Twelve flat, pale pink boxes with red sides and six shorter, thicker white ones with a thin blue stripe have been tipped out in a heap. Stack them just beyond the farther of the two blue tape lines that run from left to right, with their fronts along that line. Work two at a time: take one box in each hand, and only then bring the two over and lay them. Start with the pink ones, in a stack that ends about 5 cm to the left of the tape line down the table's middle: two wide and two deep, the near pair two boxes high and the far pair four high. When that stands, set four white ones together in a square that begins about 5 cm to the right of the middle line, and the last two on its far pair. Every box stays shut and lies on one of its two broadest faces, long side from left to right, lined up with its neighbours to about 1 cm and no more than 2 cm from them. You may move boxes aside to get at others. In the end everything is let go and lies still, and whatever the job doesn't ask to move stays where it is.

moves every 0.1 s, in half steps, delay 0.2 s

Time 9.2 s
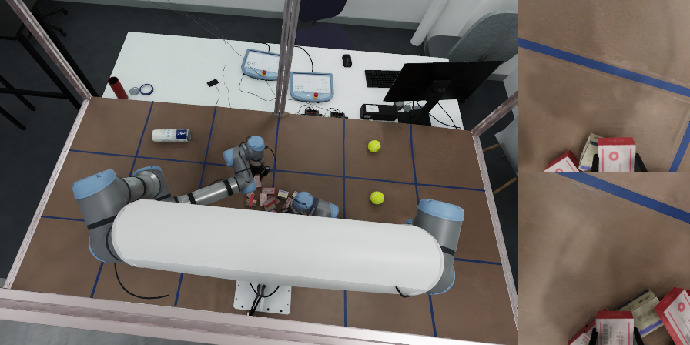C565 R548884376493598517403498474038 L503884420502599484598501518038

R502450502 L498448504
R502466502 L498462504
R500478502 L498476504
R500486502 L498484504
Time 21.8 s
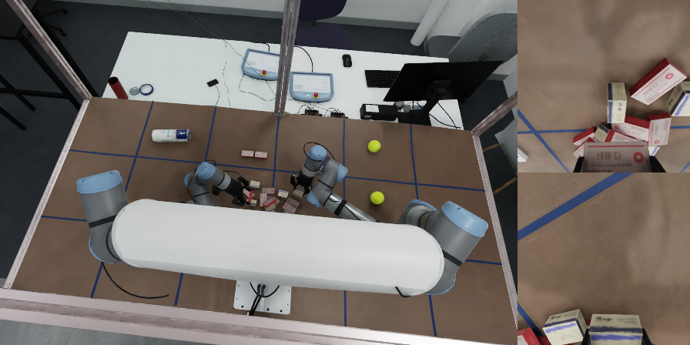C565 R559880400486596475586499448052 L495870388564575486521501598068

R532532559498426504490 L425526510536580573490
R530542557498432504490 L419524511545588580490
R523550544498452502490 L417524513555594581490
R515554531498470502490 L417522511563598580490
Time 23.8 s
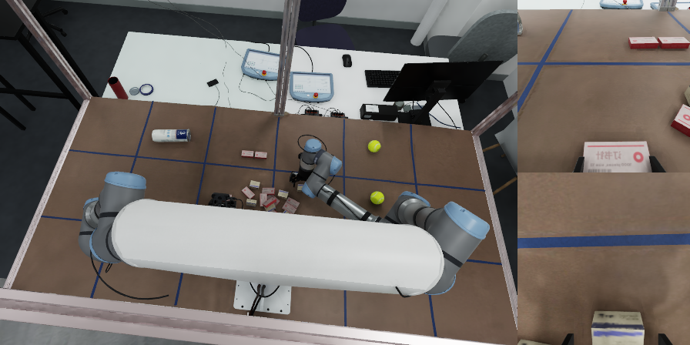C565 R565891411496595470599500489086 L461891397507570571599500490068

R477440476501536506500 L502508498498502500519
R469448455501554508500 L502504498498502500519
R459460432501578510470 L502504498498502500519
R449470415501596514470 L502502498500500500519
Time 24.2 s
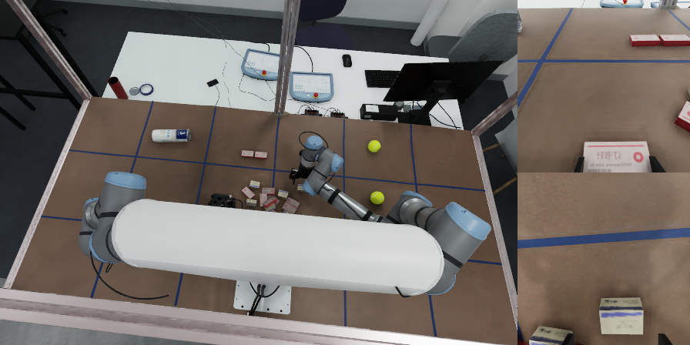C565 R563883411493595471598502482086 L460893397508570571599500490068

R441480402504614516470 L502492500500500500518
R439484398506624517490 L500482500
R439488398510632517482 L500464500500498500500
R439488398512636517500 L498446500498496500500
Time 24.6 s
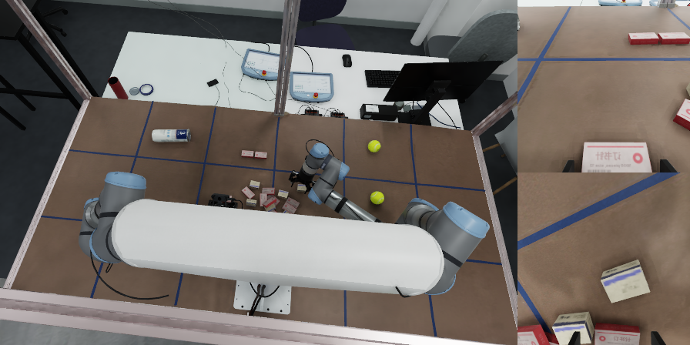C565 R557880402479595477585507448067 L460893397508570571599500489087

R439488398514642517500 L494448501484472502500
R439488398516646516500 L492454501468448501500
R439486398518648514500 L490462499453422497470
R441486398519646512500 L490468497443404492470
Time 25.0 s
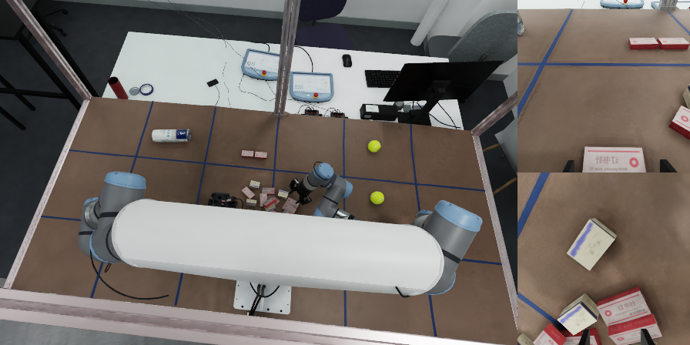C565 R550879390467594497548514413056 L461889397505572569600500492086

R443484397521640508500 L487472495438392484470
R447486399521634506500 L487474495437386478490
R450486405520618502500 L489474495439382470480
R454488408518604500500 L491476495442382462500
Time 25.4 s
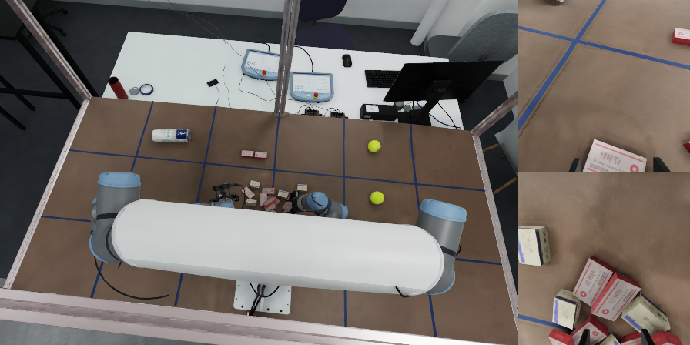C565 R542879378470592524489522403056 L460886397486586550596499528068

R457488418514582499500 L492478497447382455500
R462490428512566499500 L492480499450382449500
R472490445508548497500 L492482501460388446500
R480492458506534497500 L490482503466392445500
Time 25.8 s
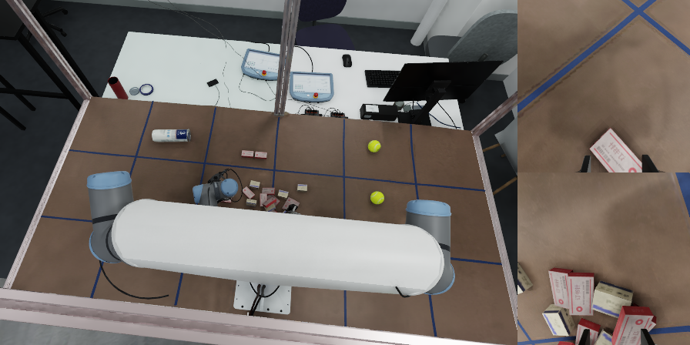C565 R536878367485590541448528419056 L459884396483597519571499570056

R487494473504520500500 L488486503475408452500
R492496485502512500500 L488488503481420458500
R497496492 L488490503489440467500
L488494503491454475500
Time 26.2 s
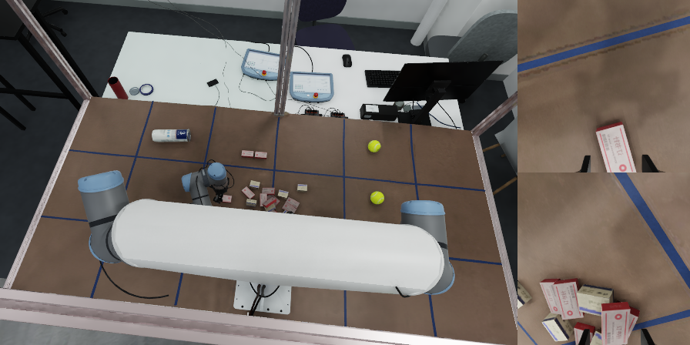C565 R533877361493589545436531430056 L458882396502600500533499594056

L490496503496472484500
L492498503497482490500
L494498503500490496500
L496498502
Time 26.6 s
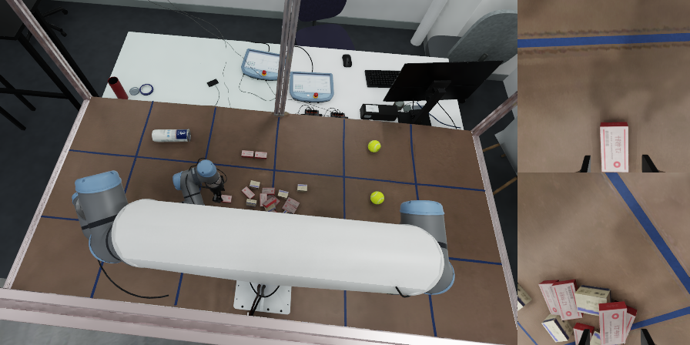C565 R533877360494589546434531431056 L457881396514599498513500599056

L496498502
L496500502
L496498502
hold
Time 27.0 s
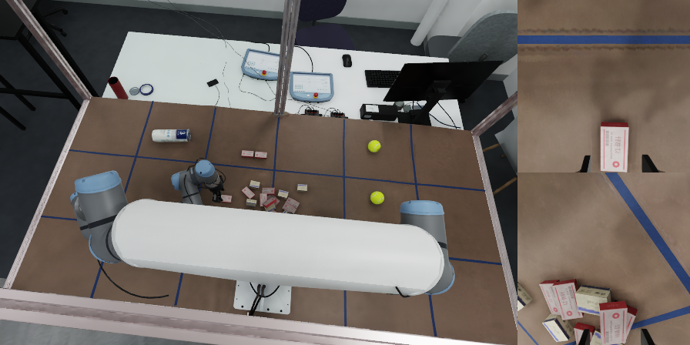C565 R533877360494589546434531431056 L457881396515599498510501600056

hold
hold
hold
hold
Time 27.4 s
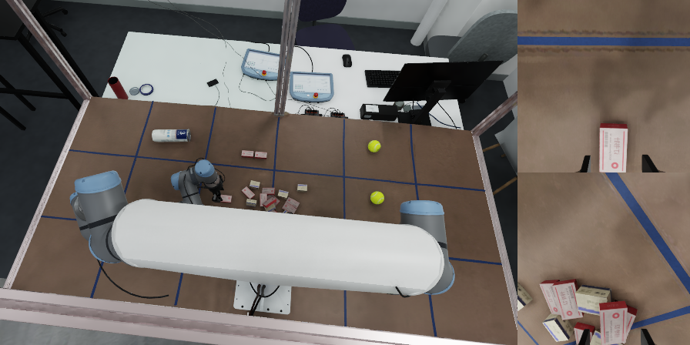C565 R533877360494589546434531431056 L457881397515599498509500600056

hold
R500508504 L502510500
R499516508 L504520500
R499528514 L506540499500504500500
R498536518 L510556499
R498538520 L510560497
R496538521 L510558497
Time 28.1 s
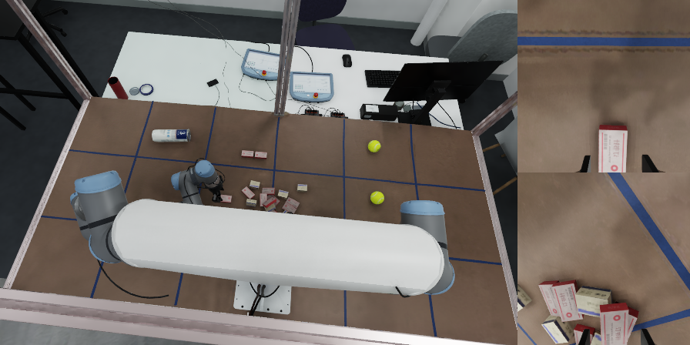C565 R533878361494589546434531431056 L456883397515599498510500600056

R496538519 L510550497
R496536519 L510544497
R496534517 L508534497
R496530517 L506526497
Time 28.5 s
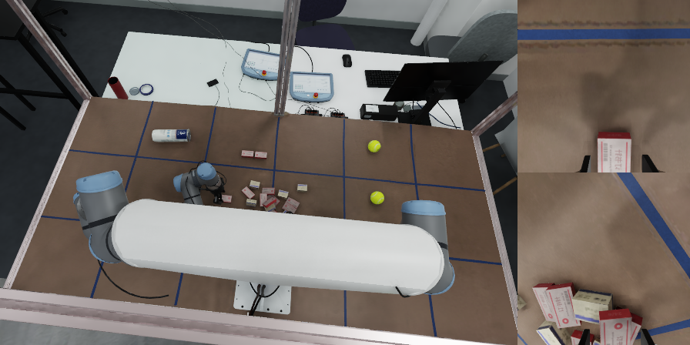C565 R533883364494589546434531431056 L457889397515599498511500599056

R497524512 L506518497
R497518510 L504512498
R497512506 L504508498
R496506504 L504506498
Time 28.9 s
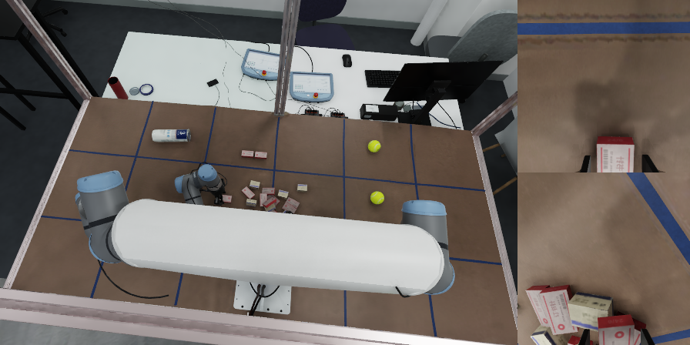C565 R533887366494589546434531431056 L458892397515599498511500599056

R498504502500500500470 L502504498500500500470
R498502500500500500470 L502502498500500500470
R498500500500500500470 L502502498500500500470
hold
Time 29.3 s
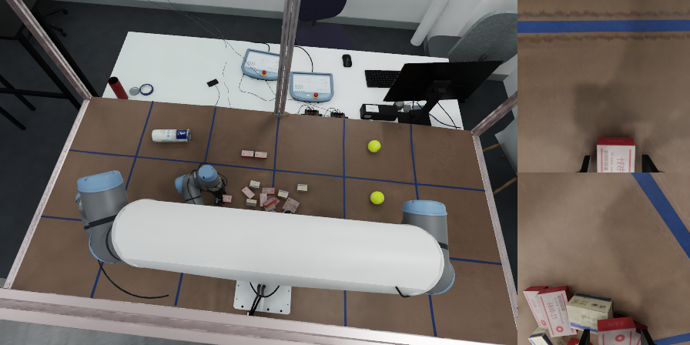C565 R533888366494589546434531431056 L458893396515599498511500599056

R498490500500500500481 L500492500500500500480
R500482500500500500488 L500486500500500500488
R500458500500500500461 L500466500500500500461
R500434500500500500461 L500446500500500500461
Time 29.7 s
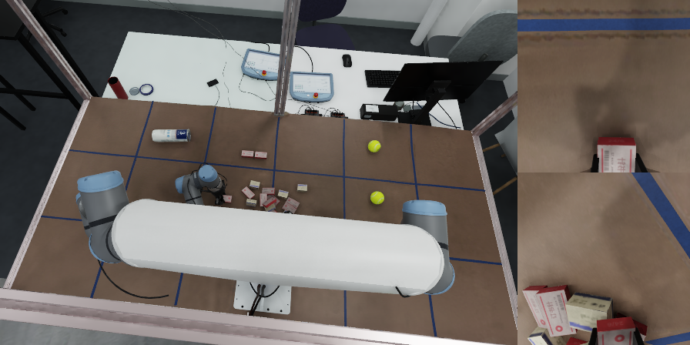C565 R532888366494589546434531431038 L458893396515599498511500599038

R500422500500500500461 L498434502500500500461
R502414500 L496428502
R502426500 L496438502
R502440500 L496448502
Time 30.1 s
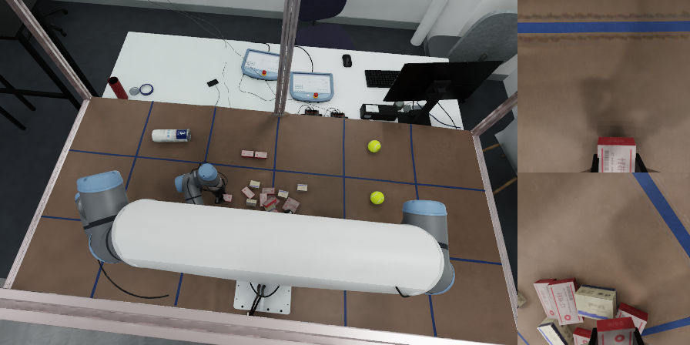C565 R532882366494589546434531431038 L459888396515599498511500599038

R502460500 L496464502
R500476500 L496478502
R500486500 L496486502
R500492500 L496492502
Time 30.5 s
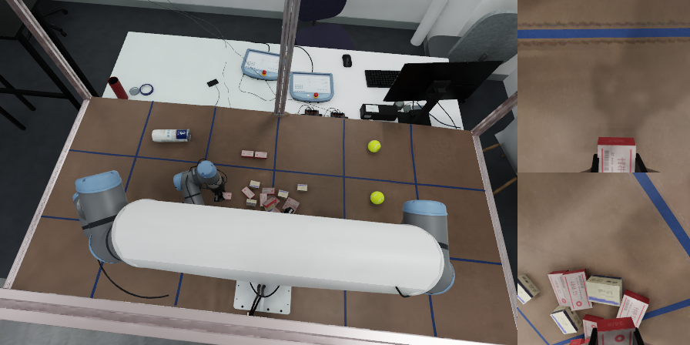C565 R532874366494589546434531431038 L459882396515599498511500599038

R500494500 L496494502
L496496502
L496496502
hold
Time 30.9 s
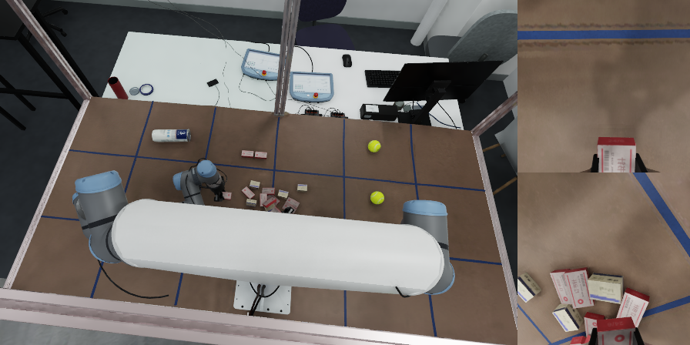C565 R532873366494589546434531431038 L459881396515599498511500599038

hold
hold
hold
hold
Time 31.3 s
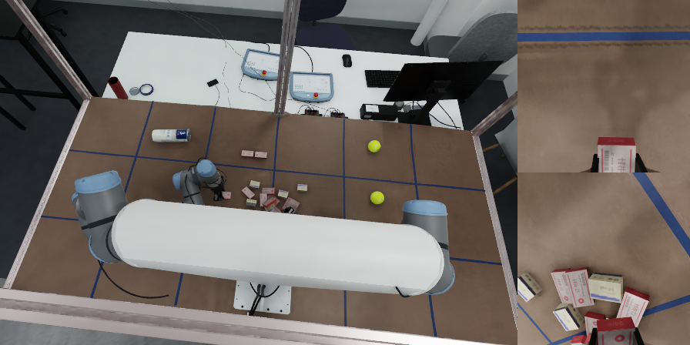C565 R532873366494589546434531431038 L458881396515599498511500599038

R499498508 L504502504
R497494514500498500490 L507502509
R492492539498494500490 L513500525
R488492562498490502490 L520500540
R480494597496484504490 L529500561502500502490
R473496624493478507490 L536500579504500502490
R466498654491470509490 L549498601506500499490
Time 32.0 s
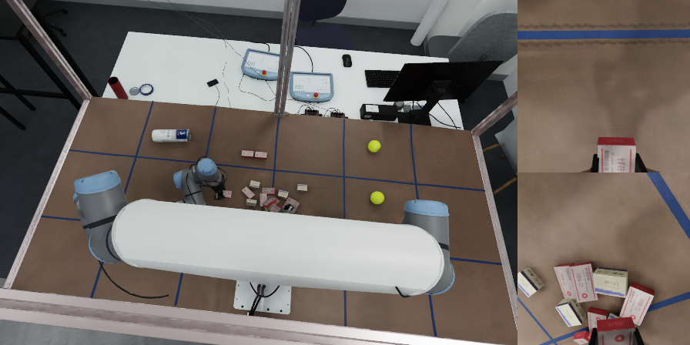C565 R532872370493589545436530430038 L459880399515599498511500599038

R460500677487462509490 L557498621508500499490
R458500693485456510490 L565496636510498499490
R457500704483450512490 L570496648512498499490
R457500708481448512490 L573496655512498499490
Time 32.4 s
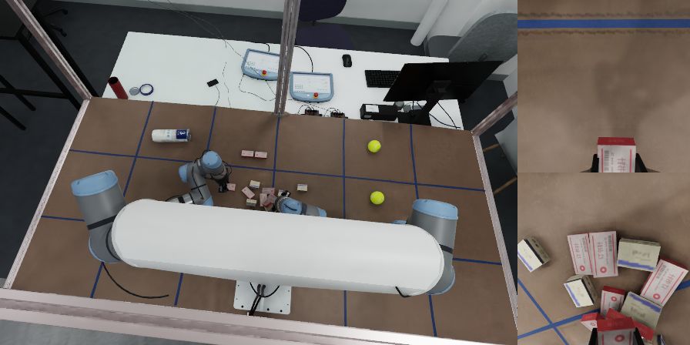C565 R528872387485590540443525422038 L464880410515599500511498599038

R458498710479446512490 L575494657512500499490
R457498708479448510490 L572496653512500499490
R459498705481448508490 L570500648510500499490
R462506691483454508490 L564508632510500499490
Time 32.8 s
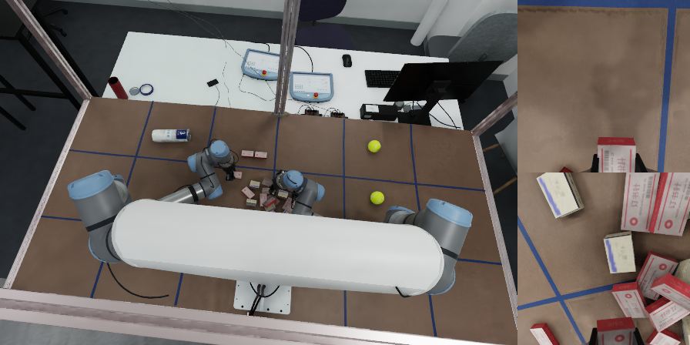C565 R522872412474592528460516410038 L473880428515599505510493599038

R464514677485460506490 L559516619508500499490
R465536648486466505490 L550528595
R467556624488472503490 L544538574
R469576590490478503490 L533546549
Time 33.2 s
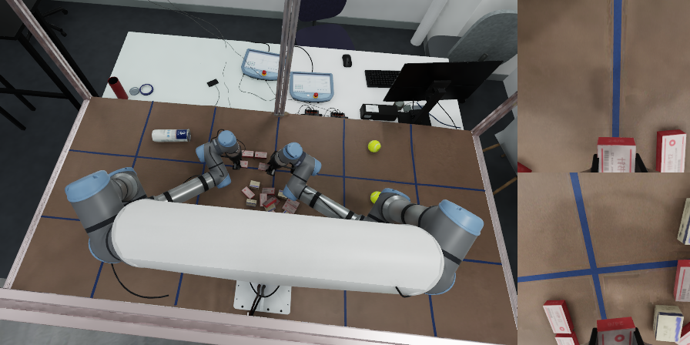C565 R517874435466593515478508403038 L480881444515598509510489599038

R472590563494484503490 L525552532
R480586536496490502490 L518548516
R484578520498494500490 L515546506
R487562509 L512538501
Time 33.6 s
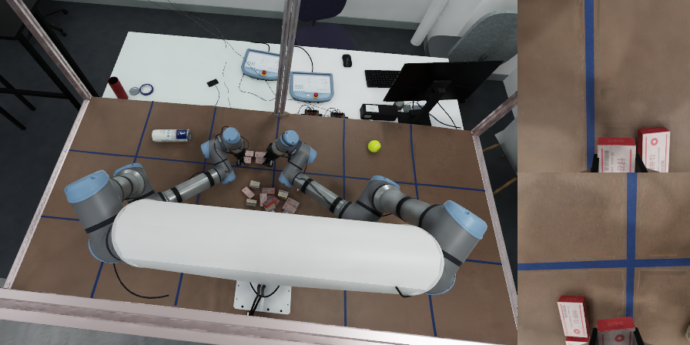C565 R513882448464593508488504401038 L484886452515598510510488599038

R488552499 L512530499
R490538497 L510524497
R492528497 L508518497
R494518497 L508512497
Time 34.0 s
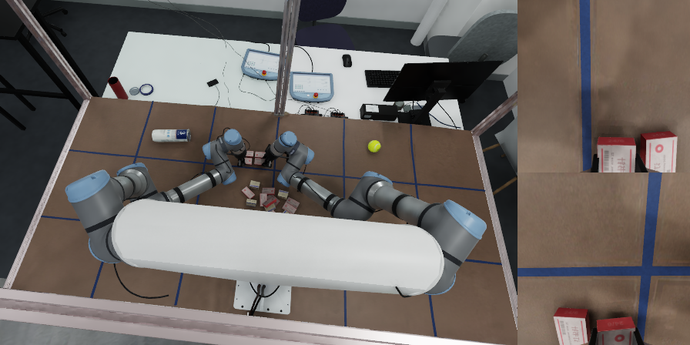C565 R512890450464593506490503401038 L485891452515598510510488599038

R496510496 L506508497
R496506496500500500514 L506504497500500500514
R496504496500500500506 L506502497500500500506
R496504496500500500506 L506502497500500500506
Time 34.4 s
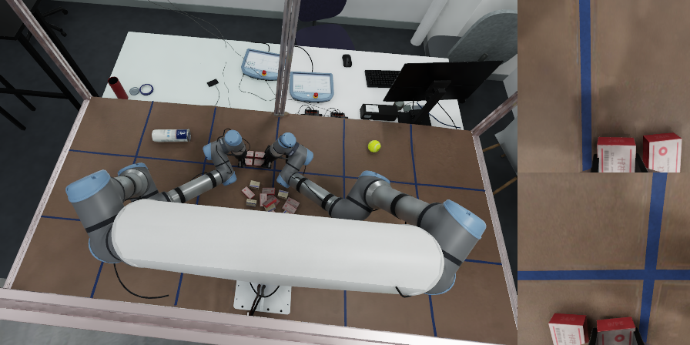C565 R512892450464593506490503401038 L486892452515598510510488599038

R496502496500500500506 L504502498500500500506
R500494498500500500506 L502494498500500500506
R506484497 L500486498
R514462497 L496468496
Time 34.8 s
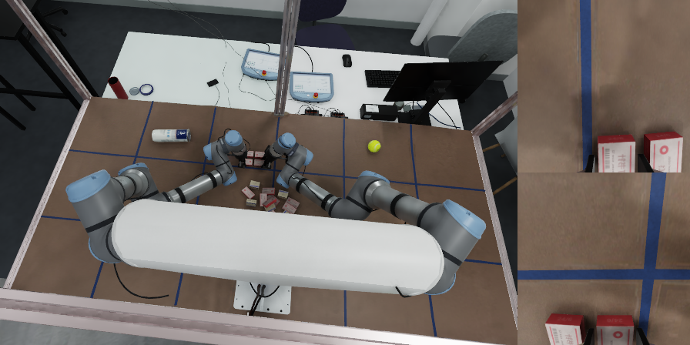C565 R511893449464593506490503401046 L486892452515598510510488599046

R528446495 L491450493
R540428482500492500500 L492440483500502498500
R553414468500486498500 L497434472498506496500
R562420435498476498510 L513438448495516492500
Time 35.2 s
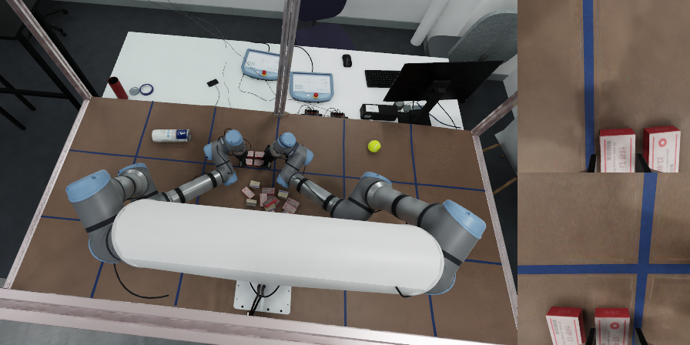C565 R512889448464593506490503401044 L487889451516598510510488599044

R567428407498466496510 L527442427493524491500
R571448370498454496510 L546454399486538485540
R574464341497442494510 L564462377482548482540
R576480319499432492500 L577472353476562478540
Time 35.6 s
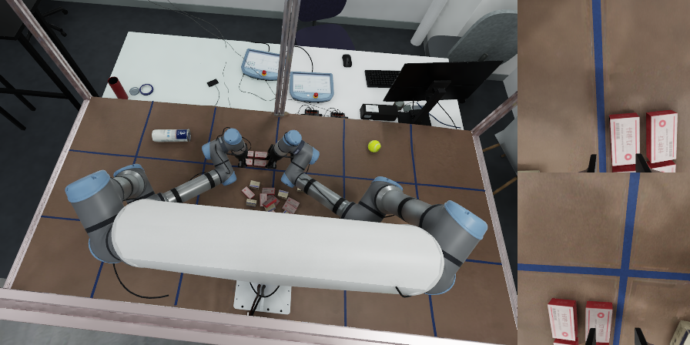C565 R517880442464593502500503400048 L488882446519598508515489598044

R574490301499424492500 L586476340471570477540
R575494293499420492500 L591478334467576477532
R575496291499418492500 L593480331465578477516
R573498295499422492500 L592478338466574481500
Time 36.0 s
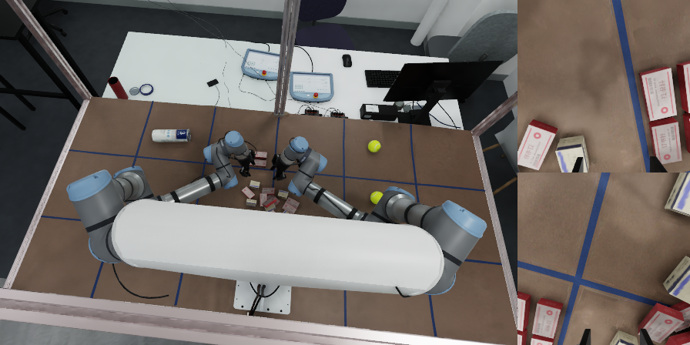C565 R526877421467594493526502404055 L497878429527596493537496593077

R570498304501426492500 L586480346468568485500
R566500320501438494500 L574484364473558489500
R559502337501446494500 L568486378475548491500
R550508364502458496500 L556488398481538494500
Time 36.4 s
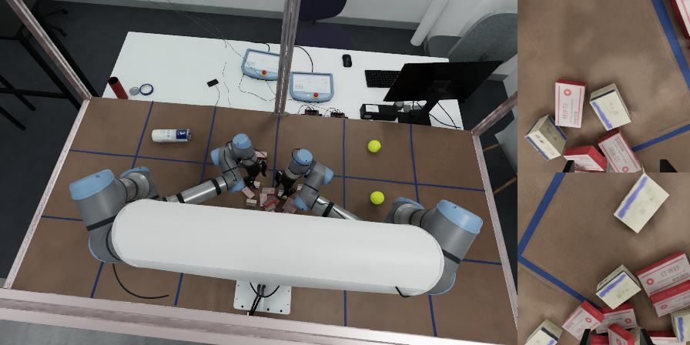C565 R534876397475595483556500417055 L508876410529591471564504577086

R542514387502468496500 L547490413485528495500
R532518418500478498500 L535492434490520497500
R524522443500486498500 L527494451492514499500
R517516466500492500500 L517494468496508498500
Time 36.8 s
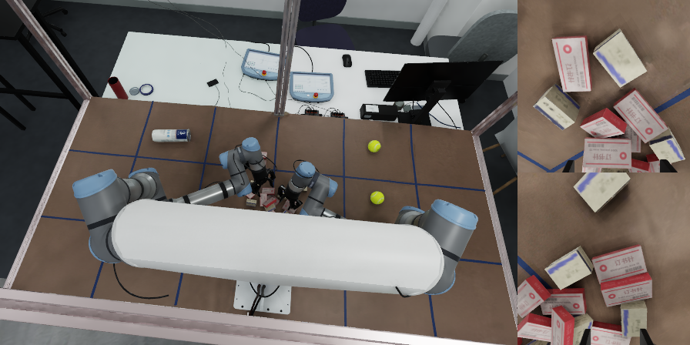C565 R540877380480596480571500430055 L516875397525588459576508564086

R512512481 L510496481
R507506491 L505496489
R506502495 L504496496
R504502498 L502496498
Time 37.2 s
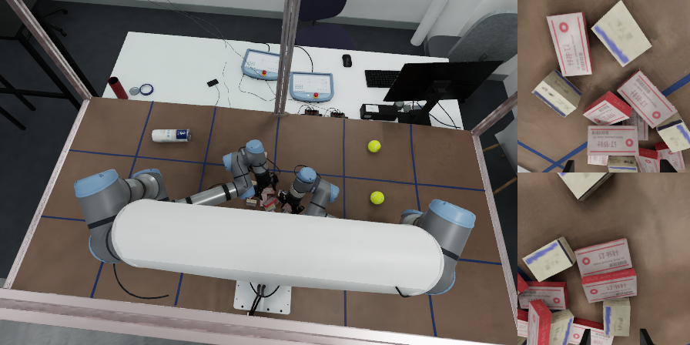C565 R542879374481596479574500433055 L518875392524586456579509560086

hold
hold
hold
hold
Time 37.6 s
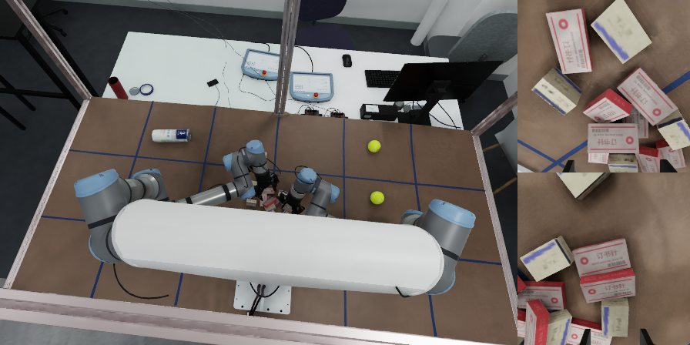C565 R542880374481596479574500433055 L518874392524586456579509560086

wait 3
R498508500 L500510498
R496516498 L503518494
R493534493 L506534485
R489550489 L512548477498500502500
R489554487 L513552474
R489554489 L513550474
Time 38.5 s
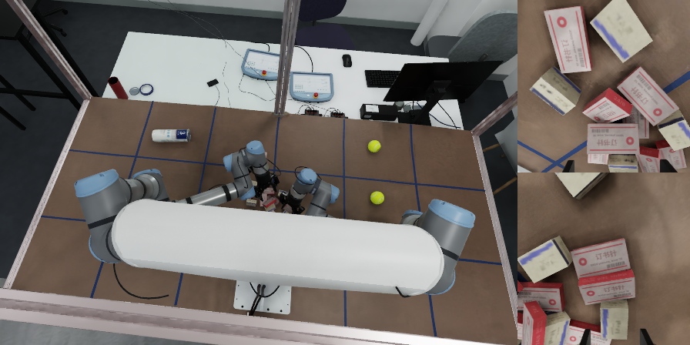C565 R542882374481596479574500433055 L519876391524586456579509560086

R489548489 L512544477
R491542491 L510538479
R493532493 L508530483
R493524495 L507522487
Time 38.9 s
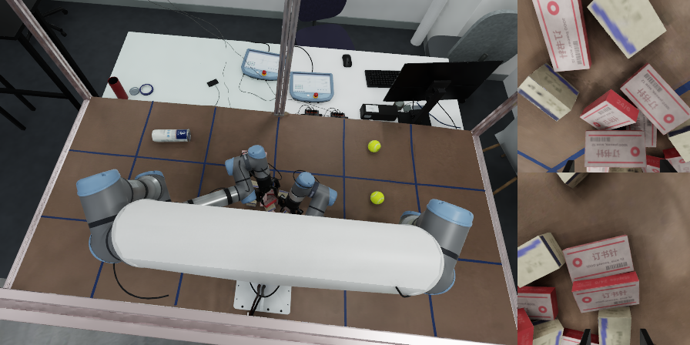C565 R541888372481596479574500433055 L520881388523586455579510560086

R496514496 L505514491
R496508498 L504510496
R498504500500500498471 L502506498500500500470
R498504500500500498471 L502504498500500500470
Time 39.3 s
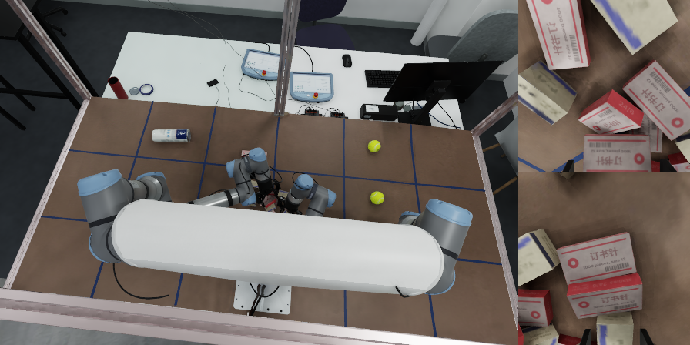C565 R540891371481596479574500433055 L521884386523586455579510560086

R498502500500500498471 L502502498500500500470
hold
R498494500500500500482 L500494500500500500481
R500486500500500500489 L500486500500500500489
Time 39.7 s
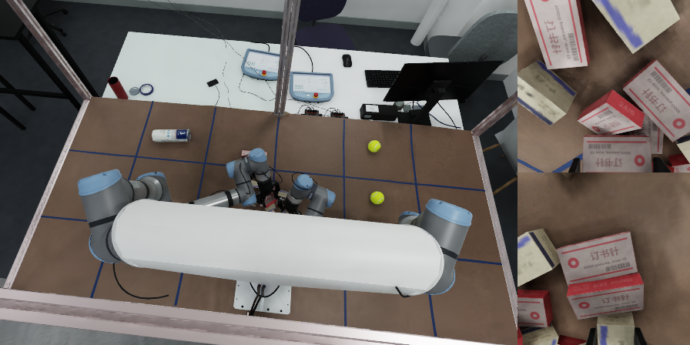C565 R540891371482596479574499433036 L521885386523586455579510560068

R500466500500500500464 L500466500500500500460
R500446500500500502464 L500446500500500500460
R500434502500500502464 L498434502500500500460
R502428504 L496430504
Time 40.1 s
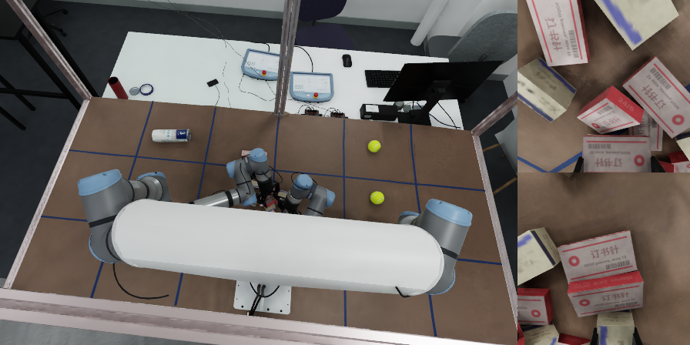C565 R540890371482596479574499433036 L522883386523586455579510560068

R502438502 L494440505
R504450502 L494450505
R504466502 L494466505
R504478502 L494478505
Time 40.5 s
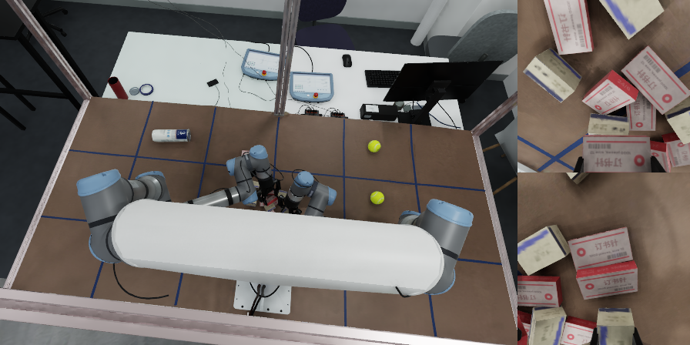C565 R539882371482596479574499433036 L522876386523586455579510560068

R502488502 L494488505
R502492502 L494494503
R502496502 L496496502
hold
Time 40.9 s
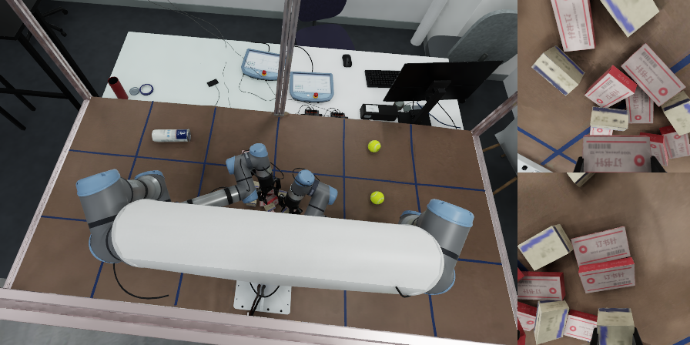C565 R540879371482596479574499433036 L522873386523586455579510560068

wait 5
R508502501500504500490 L495498494502504502490
R516502502500508498490 L489494491504506502490
R537502504500520498490 L469494477513516507490
R555502508500532500490 L454494465521526510490
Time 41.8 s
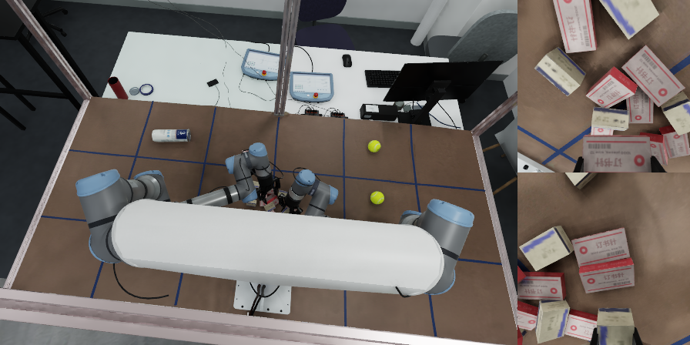C565 R540879371481596479574500433036 L521872386523586455580510560068

R580500512500554500490 L432498447538544516490
R598502514500574500490 L413502435552558521490
R618502516500596500490 L398510426571574521490
R630502517500612502490 L389518421583588522490
